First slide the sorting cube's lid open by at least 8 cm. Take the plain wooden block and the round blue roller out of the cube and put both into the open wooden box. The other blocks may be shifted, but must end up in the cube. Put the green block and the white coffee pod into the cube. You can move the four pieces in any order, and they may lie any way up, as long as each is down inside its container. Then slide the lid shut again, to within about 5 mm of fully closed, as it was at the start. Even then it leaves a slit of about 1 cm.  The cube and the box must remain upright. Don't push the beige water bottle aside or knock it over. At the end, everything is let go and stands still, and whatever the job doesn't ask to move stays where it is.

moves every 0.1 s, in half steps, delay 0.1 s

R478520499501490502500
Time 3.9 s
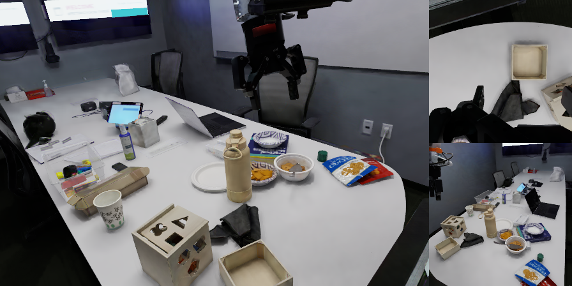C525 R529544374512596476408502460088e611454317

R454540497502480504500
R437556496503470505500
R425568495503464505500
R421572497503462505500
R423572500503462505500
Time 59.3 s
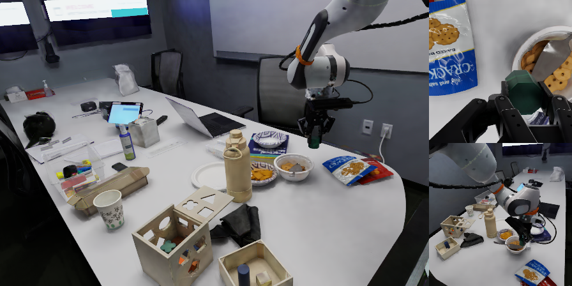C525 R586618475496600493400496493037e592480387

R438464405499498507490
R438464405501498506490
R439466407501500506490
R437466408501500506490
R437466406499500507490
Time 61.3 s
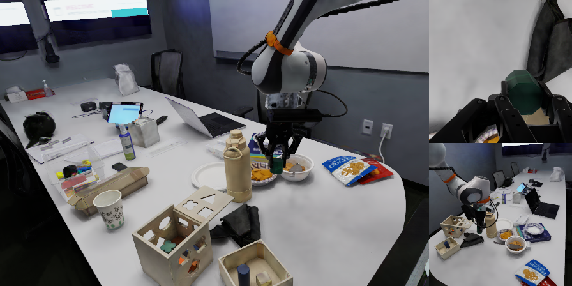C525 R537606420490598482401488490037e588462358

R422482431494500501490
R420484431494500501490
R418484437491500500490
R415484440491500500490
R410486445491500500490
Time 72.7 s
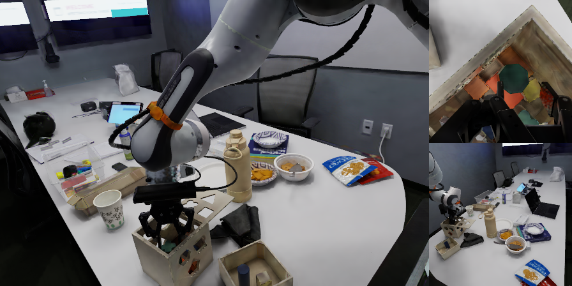C525 R460628372498593463401492487046e548491364

R526356523500510496500
R537362523501514497500
R563402526501514497500
R587438530500514496500
R601470533500512496500
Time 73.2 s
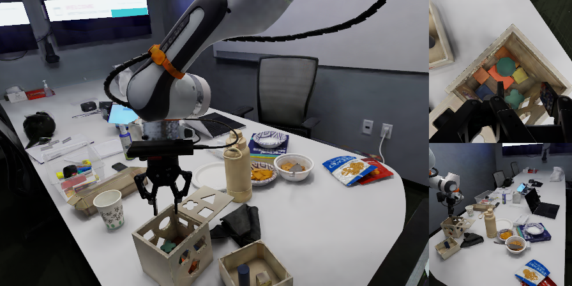C525 R462604377494593464401491492046e558478360

R606488534500512496500
R605496535501510497500
R598498536502510499500
R596498535503508503500
R594498536503508503500
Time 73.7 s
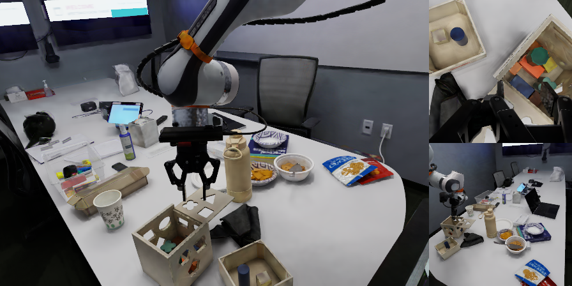C525 R481601383495593464400494499046e568470358

R592496537503508503500
R593496539505508502500
R593496539506508504500
R590496538506508504500
R590496538504508505500
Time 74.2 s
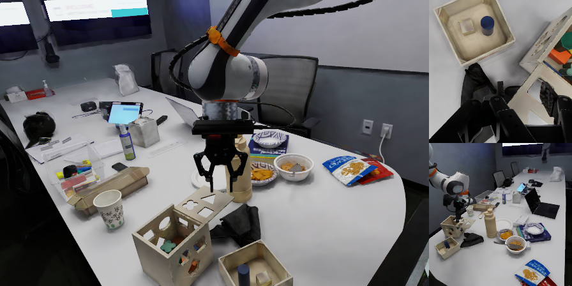C525 R498601390492594466400493504046e576465356

R591496539503508503500
R589496540503508503500
R588496543505508502500
R587496546506508504500
R585498545506508504500
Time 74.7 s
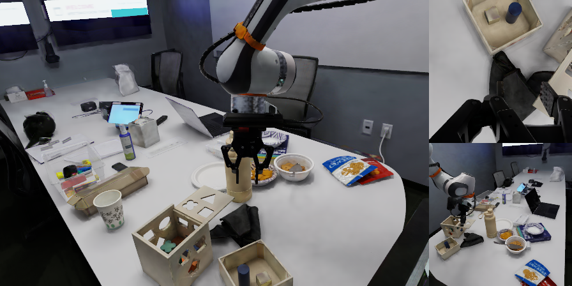C525 R515601397490594467401493510046e583461353

R583498550506508504500
R583500554505508502500
R579500556505508502500
R575502562505508502514
R575504567505508502514
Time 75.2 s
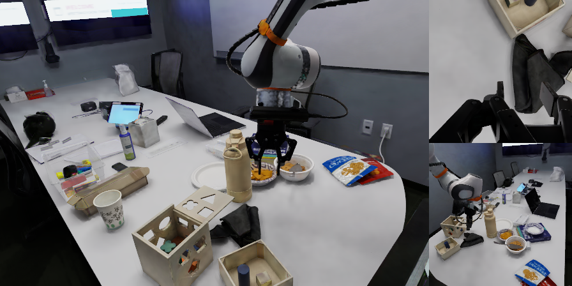C525 R531601405487594470402491515047e589459353

R572506570505508502512
R570508575505508502500
R567510579504508500500
R562512581504506500500
R557514590504506500500
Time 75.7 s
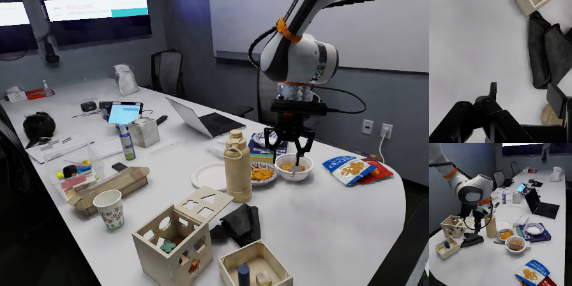C525 R544602416483595472403489522060e592459355

R554518598504506500500
R552522602504506498500
R547526606502506499500
R544528610501506497500
R542528609499506498500
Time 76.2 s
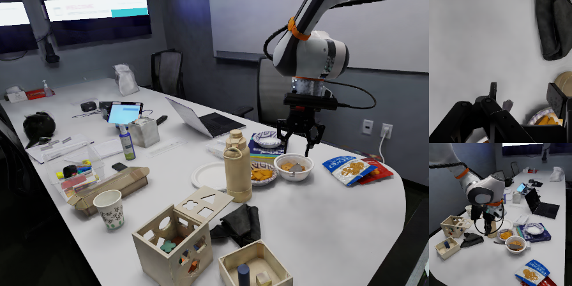C525 R555602430481595477405487527060e593461360

R538530610499504498500
R534530612497504499500
R532528611497504499500
R530530612497504499500
R530530612497506499500
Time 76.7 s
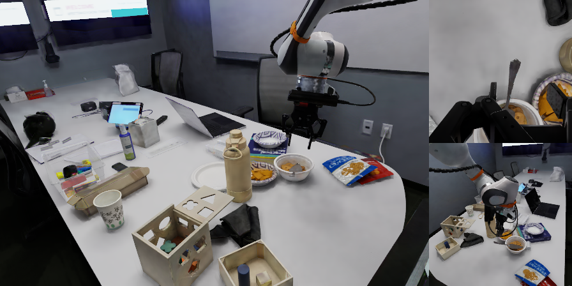C525 R562605446480596480406487532060e592466369

R529530610496506502500
R530530612496506502500
R528532613496506502500
R528532613496506502500
R528534613496506502500
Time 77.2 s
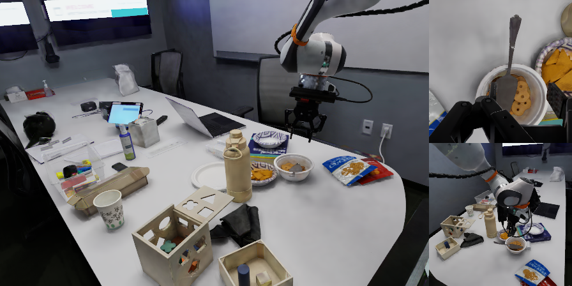C525 R568607463478596482408486537060e592473379

R529534614496504502500
R528534613496504502500
R531536614498506501500
R531538614498506501500
R529540610498508501500
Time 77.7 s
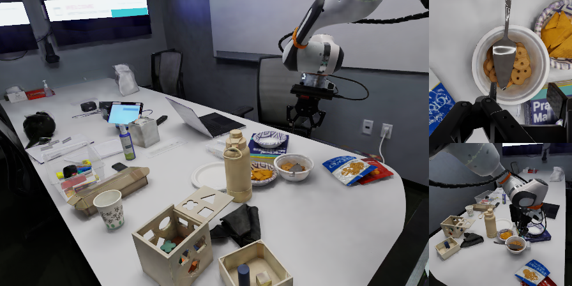C525 R574610480477596485410485541060e593483389

R527548602496506502500
R524552590496506502500
R521552578496506500500
R514544558496504500500
R508540547
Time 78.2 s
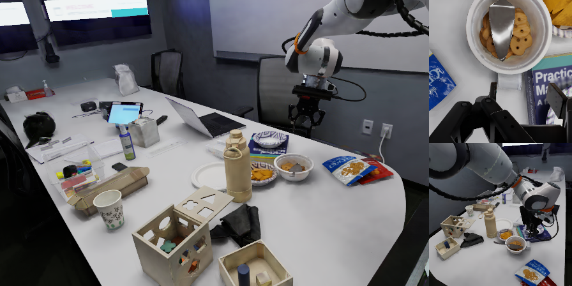C525 R579615494476596486411484543060e595494398

R505538540
R505536535
R507536530
R508534527496504500500
R508534527496504500500
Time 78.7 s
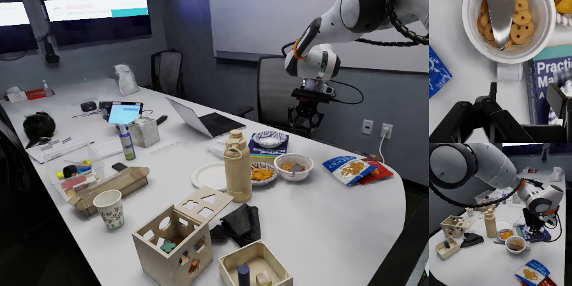C525 R580619499476596486411484543060e595500401

R507532525496504500500
R507532525494504501500
R507526521494504501500
R506522517
R504520514
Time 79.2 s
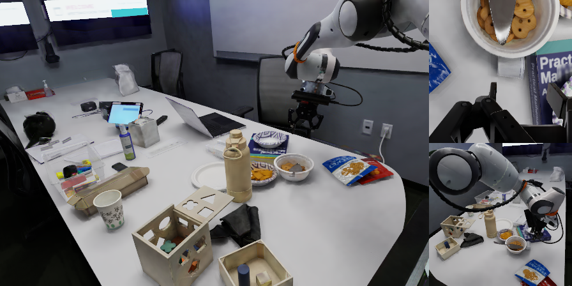C525 R581621501476596486411484543060e596504403

R503516512
R502516510
R502516510
R503514512
R501508513
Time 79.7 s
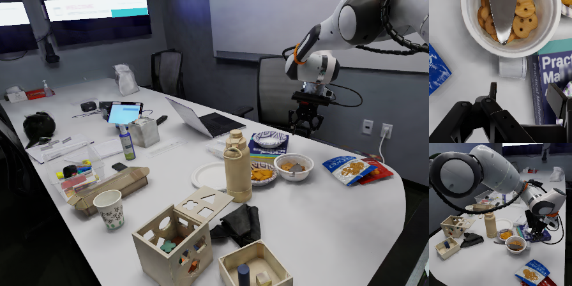C525 R581623501476596484412485544060e596506404

R499500512
R499494507
R499492503
R500494500
R503498497
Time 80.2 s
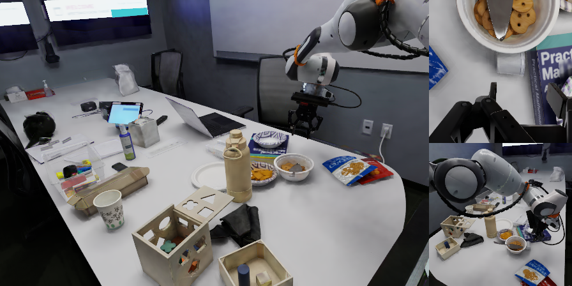C525 R581624503475596484412484545060e597509405

R504500494
R504500494
R504500494
R502500495
R502500495
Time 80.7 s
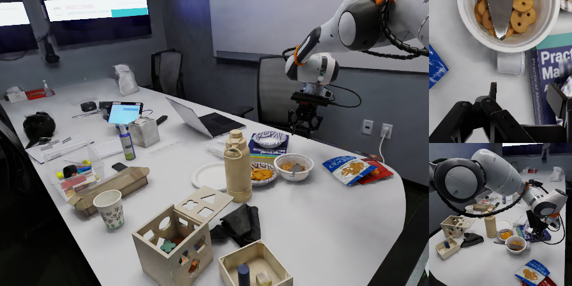C525 R581624503475596484412485545060e597509405

R500500496
R500500496
R500498496
R500498496
R499496498
R499496498
R499496498
R500496500
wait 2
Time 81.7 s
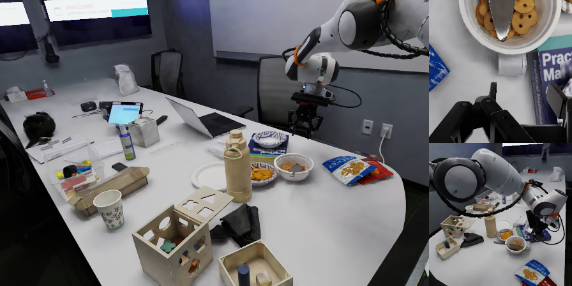C525 R581624503476596484412485545060e597509405

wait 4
R497532503
R494560505
R492584506501500497500
R490594507
R488590508
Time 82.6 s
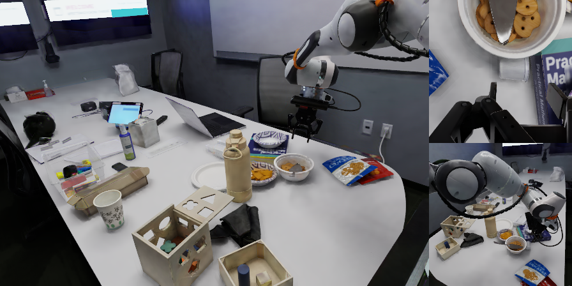C525 R580629501476595483412486545060e597510405

R486578509
R485566511
R489546514
R489538514
R490536511
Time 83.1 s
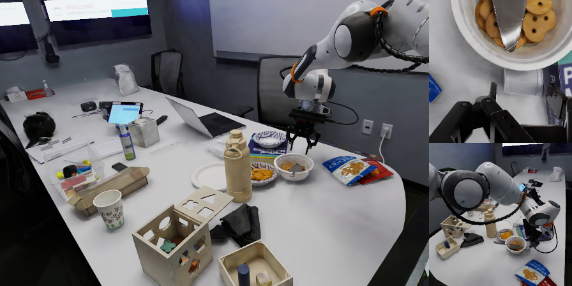C525 R579640498476596482412486545060e596516407

R492530512
R491532509
R492532506
R491532504
R492532502
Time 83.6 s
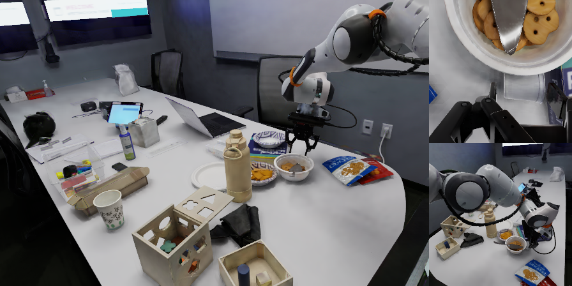C525 R577643498476596483412486545060e595517407

R492532502
R491532500
R494530501
R495524504
R497520508
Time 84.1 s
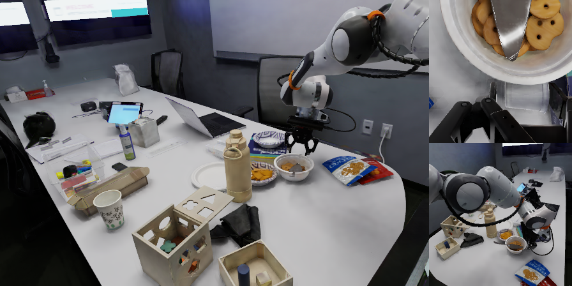C525 R576646496477596483412487545060e595518407

R498516510
R496516511
R496516511
R498514510
R497510508
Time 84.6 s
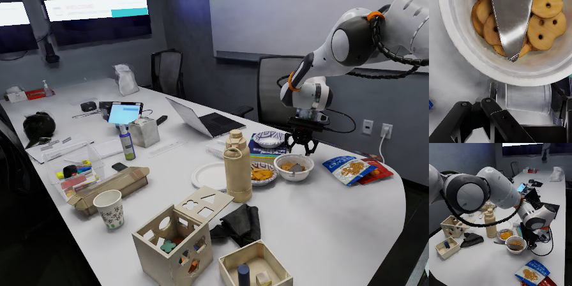C525 R576647496477596483412487545060e594518407

R497506508
R498502510
R502498508
R503498505
hold
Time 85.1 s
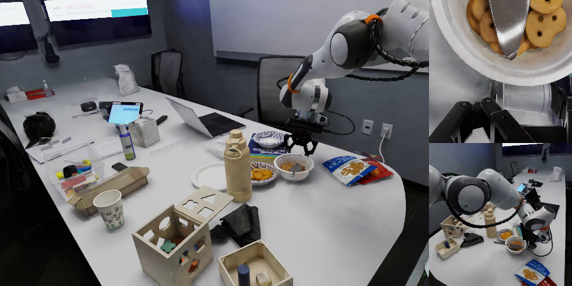C525 R576648497477596485412486545060e594520407

hold
R500500496
R500500496
R500498496
R500498496
R498498496
R498498496
R498498496
hold
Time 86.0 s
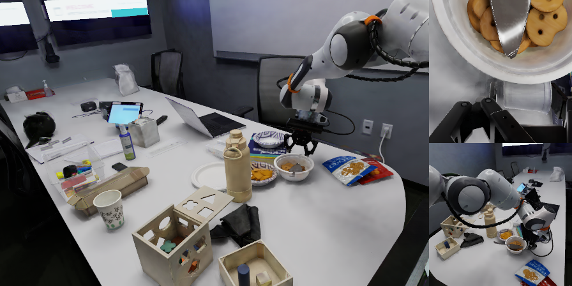C525 R576649498477596484412486545060e594520407

hold
hold
hold
R502498499500500500460
R502498499500500500460
R502498499500500500460
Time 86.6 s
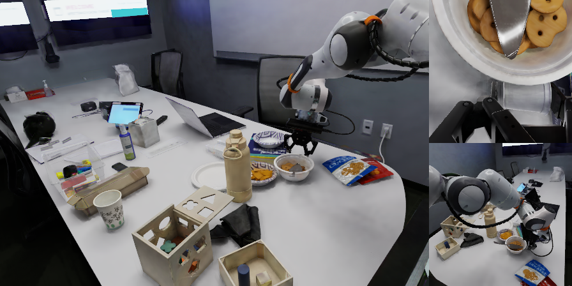C525 R576648497477596484412486545053e594520407

R500498500500500500460
R500498500500500500460
R500498500500500500460
R500498500500500500460
hold
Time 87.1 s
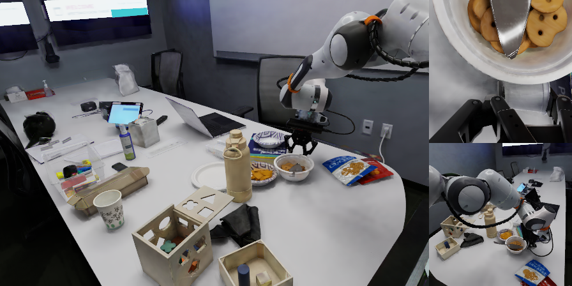C525 R576648498477596484412486545044e594520407

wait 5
R503494505
R506490513
R509486520
R512486525
R511460524
R509434520
R506410508
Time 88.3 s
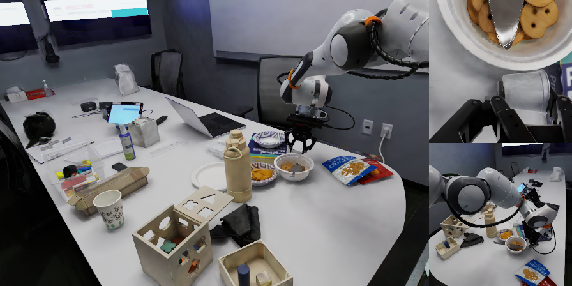C525 R577644501477596484411486544044e594519407

R504390498499500498490
R496378473502498495490
R493374446502496490490
R484386408504492485490
R477398379505490482490
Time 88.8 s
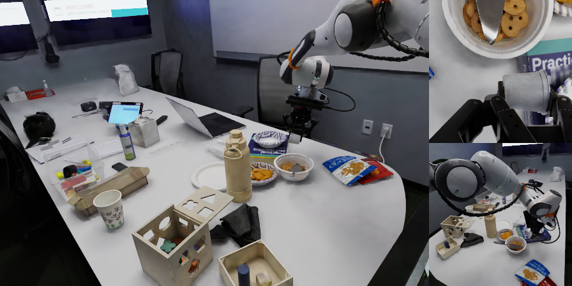C525 R575624502476596486411484542044e594507403

R476426368506492484490
R482450365508494483490
R489468371508494485490
R494478377508494485490
R493480380508494485490
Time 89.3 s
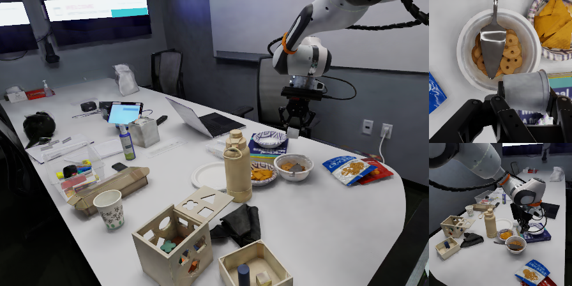C525 R568611484483598487408488536044e589486391

R492480387509494487490
R488478389511494486490
R486478390512494488490
R485478392512494488490
R485476392512494488490
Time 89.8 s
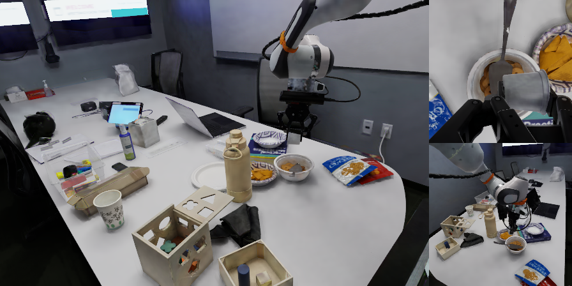C525 R564608466488599488406492532044e587474379

R485476392512492488490
R484474395512492488490
R481474397513492490490
R477474398513492490490
R476476401514492491490
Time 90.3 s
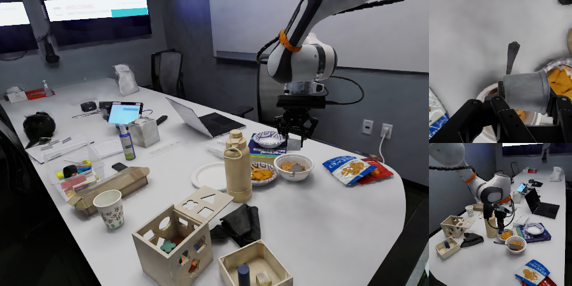C525 R559605448494599491404497528044e588465366

R471478403514492491490
R467478405515492491490
R463480407515492491490
R454480411514492491490
R448482412515490493490
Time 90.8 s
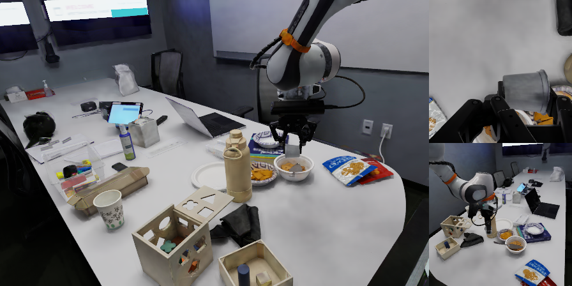C525 R553602432500600494403502524044e590460355

R444482418515490493490
R440484422515490495490
R434486425516490497490
R433488427517490499490
R429492432518490501490
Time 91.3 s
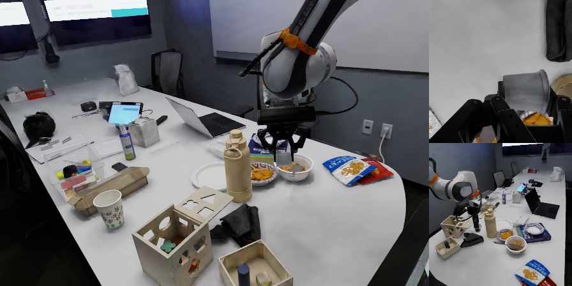C525 R542600417505600499402506519044e592457348

R424492436519488502490
R423494439519488502490
R418496443517488503490
R414498447517490503490
R413498450516490501490
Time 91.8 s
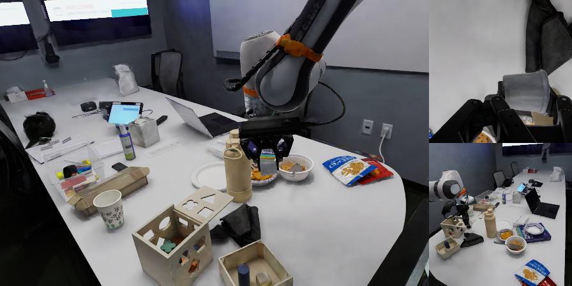C525 R528599406506600506401505514044e591456344

R407500457516490501490
R398504461516488501490
R396508467514488502490
R393512468513488500490
R393516468513490500490
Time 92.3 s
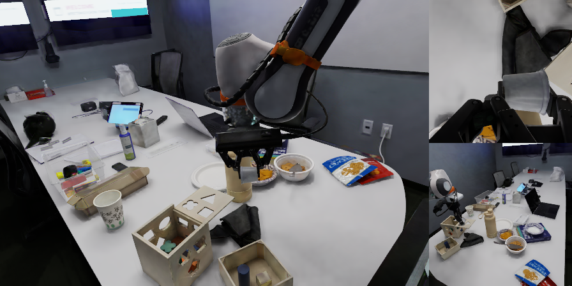C525 R514597397505599514400504509044e587457342

R393516468513490499490
R393516468513490499490
R392516466513490499490
R392514466513490499490
R391514465513490499490
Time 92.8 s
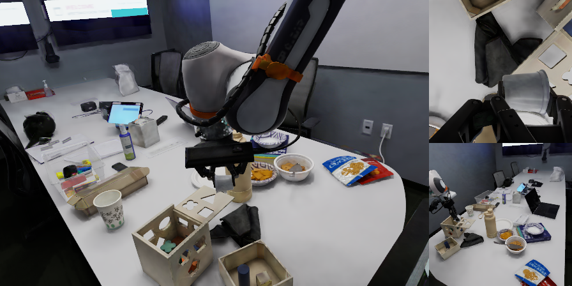C525 R497598391504598521400503504044e578460344

R391514465512490497490
R391514465512490497490
R391516465513488499490
R396516467511490499490
R406516469511490499490
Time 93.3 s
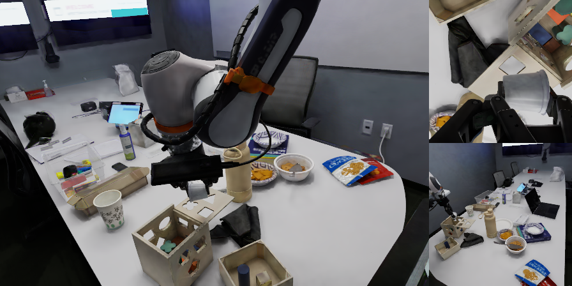C525 R480599385504596527400504500044e569464345

R417516472509492500490
R438512480507494501490
R446512483506494499490
R454510486506494499490
R455508483506494499490
